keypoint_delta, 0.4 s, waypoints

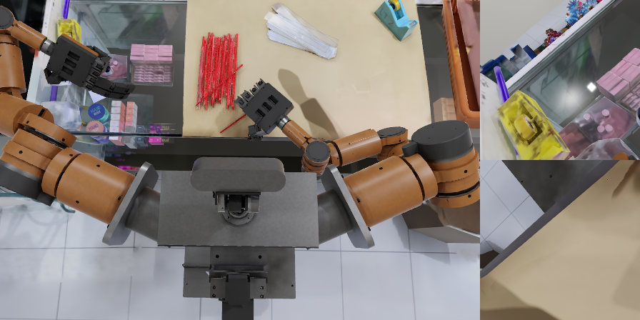R 51 1251 431, 7 100 -6, 11 -7 -99, 61, tips -96 -72 151, -115 -136 146, -88 -152 147, -37 -90 42, -19 -109 35. L -510 1180 591, -1 82 57, 100 0 0, 151, tips -94 46 167, -183 207 115, -160 232 111, -37 90 43, -19 109 34. Camera 1270, 0 98 22, 100 0 0

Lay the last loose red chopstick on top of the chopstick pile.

R513501489495499497508500508t500500500i500500500m500500500l500500500 Li500500500m501500501r500500500l500500500
